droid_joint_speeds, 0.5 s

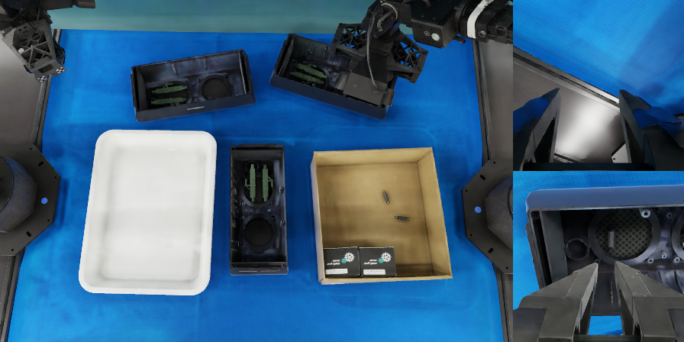R joints -41 9 21 0 61 -112, 239 -190 80, -1 -1 -100, 34 94 -1, 11. L joints 66 -16 40 0 67 35, 223 362 138, -1 0 -100, -85 -52 1, 40. Camera -169 -19 823, 29 3 -96, 4 -100 -2

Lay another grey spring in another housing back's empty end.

[0.57, -0.49, 0.52, -0.04, 0.06, 1.90, 0.68, 0.00, 0.00, 0.00, 0.00, 0.00, 0.00, 0.43]
